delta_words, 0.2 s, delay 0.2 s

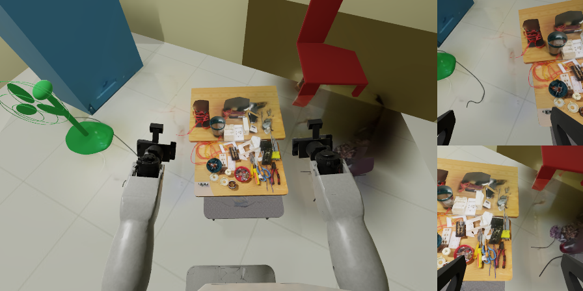R 335 710 438, 8 60 80, 99 -15 2, 89. L -236 724 429, -10 63 77, 98 18 -1, 89. Base. Camera 1373, -1 86 50, 100 1 0

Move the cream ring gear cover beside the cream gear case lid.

B520501500
